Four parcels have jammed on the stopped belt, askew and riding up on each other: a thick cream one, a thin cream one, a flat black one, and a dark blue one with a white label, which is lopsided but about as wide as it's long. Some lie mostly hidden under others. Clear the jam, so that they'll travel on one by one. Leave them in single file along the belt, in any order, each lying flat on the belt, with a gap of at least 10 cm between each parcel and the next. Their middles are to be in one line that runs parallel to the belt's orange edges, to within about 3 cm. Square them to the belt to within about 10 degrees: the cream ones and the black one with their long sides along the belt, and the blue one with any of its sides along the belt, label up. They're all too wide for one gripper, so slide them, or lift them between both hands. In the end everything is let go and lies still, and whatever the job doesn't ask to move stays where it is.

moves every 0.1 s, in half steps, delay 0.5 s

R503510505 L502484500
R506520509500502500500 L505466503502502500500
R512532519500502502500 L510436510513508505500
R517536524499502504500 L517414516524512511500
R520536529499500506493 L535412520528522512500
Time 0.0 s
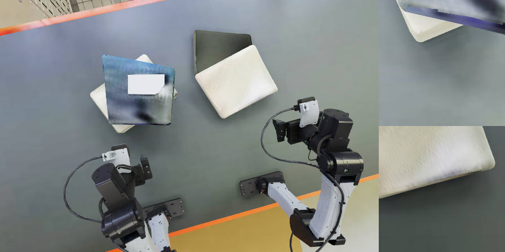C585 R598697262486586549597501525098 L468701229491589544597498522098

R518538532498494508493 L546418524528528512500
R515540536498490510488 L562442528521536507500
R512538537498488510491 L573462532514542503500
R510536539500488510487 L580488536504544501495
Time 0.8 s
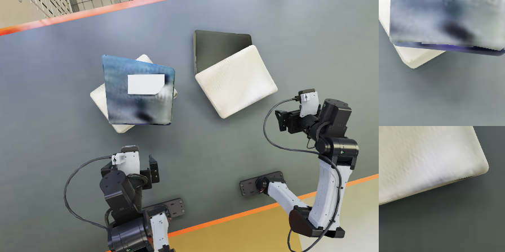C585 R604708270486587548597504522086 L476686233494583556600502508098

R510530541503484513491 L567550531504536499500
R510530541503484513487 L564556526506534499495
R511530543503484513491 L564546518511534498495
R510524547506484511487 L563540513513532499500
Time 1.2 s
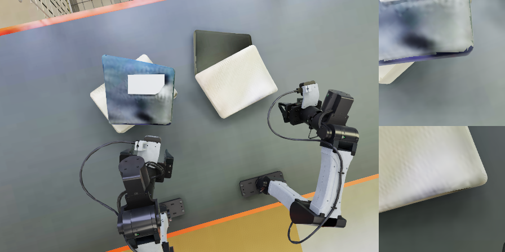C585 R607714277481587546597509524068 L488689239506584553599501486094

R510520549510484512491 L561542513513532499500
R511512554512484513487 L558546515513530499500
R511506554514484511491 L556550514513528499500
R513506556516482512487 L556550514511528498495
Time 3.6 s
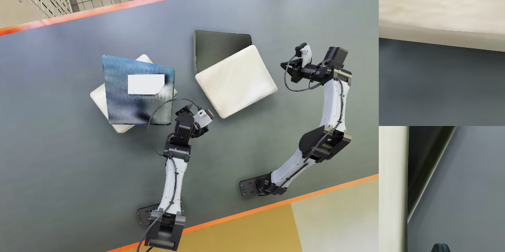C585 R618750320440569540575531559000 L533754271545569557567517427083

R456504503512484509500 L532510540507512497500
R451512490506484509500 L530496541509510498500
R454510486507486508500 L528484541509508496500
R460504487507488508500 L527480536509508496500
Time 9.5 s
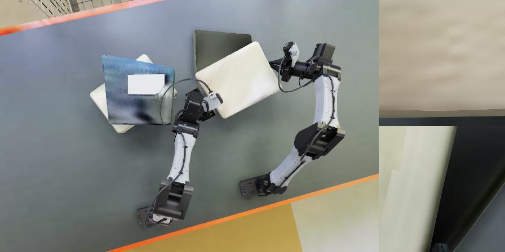C585 R604746319427559534560532574000 L542758286549571551557518420083

R443454490504488517500 L553392501525516479500
R443454490504488517500 L553392501525516479500
R443454490504488517500 L553392501525518481500
R441456487504488517500 L553394499523518480500
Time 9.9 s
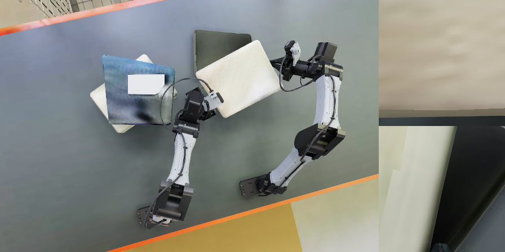C585 R604745320427559534560531574000 L542756286549570551557518420083

R443456488504488517500 L553394499523518480500
R455448480503490517500 L565386493523518478500
R467442471503492517500 L577378486521520478500
R467442472503492515500 L576376488523520478500
R461446479505492515500 L573374493525520479500
R478462469497494514500 L590378480517524477500
R474472468495494515500 L586384480517524477500
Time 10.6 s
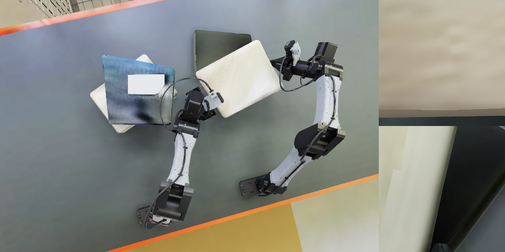C585 R604744320427559534560531574000 L542756287549570551557518420083

R471472475499492514500 L583384485520522476500
R482476468495496513500 L597384478518524475500
R474476468495494513500 L590386480518524475500
R469474473497494514500 L585384484520524476500
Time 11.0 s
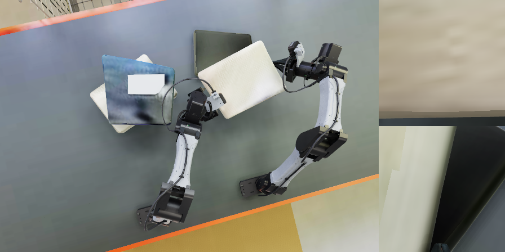C585 R606742318427559535561531573000 L544755285549571550557517420083

R482480470493496513500 L594384479514526474500
R497488458485498511500 L607390468505528475500
R493486464490498510500 L606390474510526472500
R503492468488500508500 L614396473508526471500
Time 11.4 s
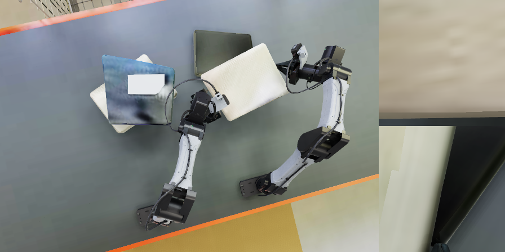C585 R610742315428561534562534571000 L548754283550573547556514418083

R502496462484498509500 L614408465500526471500
R512502453482500508500 L623416461498526473500
R522508456484502509500 L631424461498526471500
R520514453486502509500 L630438458498526473500
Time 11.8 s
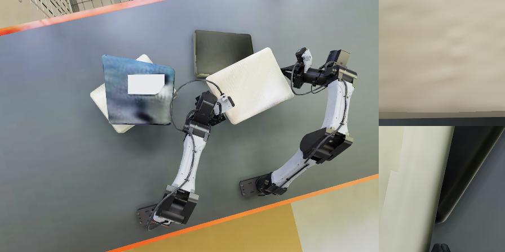C585 R617744310431564533566537565000 L554752279551576541553510416083

R516516452489502512500 L624450455500524473500
R517516450491504512500 L620454454503524474500
R517512448493504513500 L621458452505524477500
R517506450496506511500 L619460452505524477500
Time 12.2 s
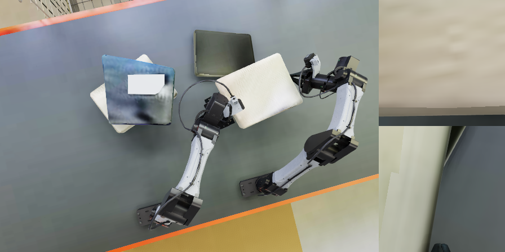C585 R625745305435569531570539560000 L561748276553577536550506413083

R516498452497506512500 L616464453505522478500
R518494455500506510500 L614466455505522478500
R520490455500504508500 L614466455507522479500
R520494455500504508500 L612470454506520481500
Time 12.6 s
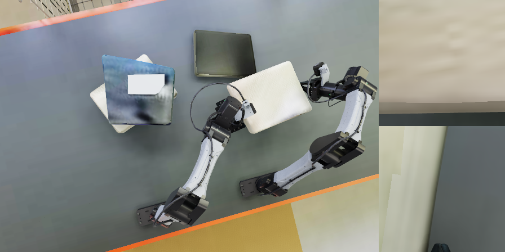C585 R639751296440574531575540552000 L573748270557576530545502411083

R520496455500504508500 L612472453504520480500
R520500453500506508500 L611474452504520480500
R520504453500506508500 L611474452504520480500
R520508453498506508500 L611472452504520480500
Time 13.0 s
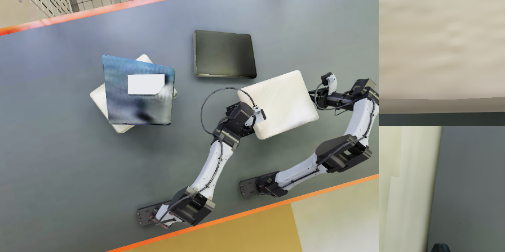C585 R650756288443576532579540546000 L584750265559576527541501409083

R522508456498504508500 L611468452506520481500
R523516458498502510500 L611472452507516479500
R524526462496502511500 L613476451507514479500
R513546470496498511500 L601490456505510478500
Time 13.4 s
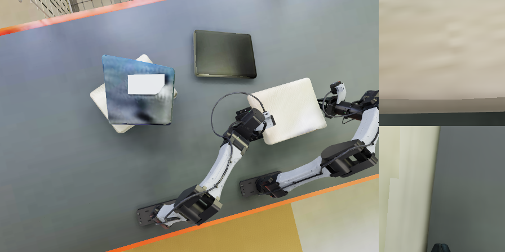C585 R660758281448578534583537542000 L592753261560576525537501407083

R499564475495496513500 L590504462504510480500
R479572483495494515500 L569514472504508482500
R462574486491494521500 L550524476501508486500
R454568486489496522500 L538518477499506487500
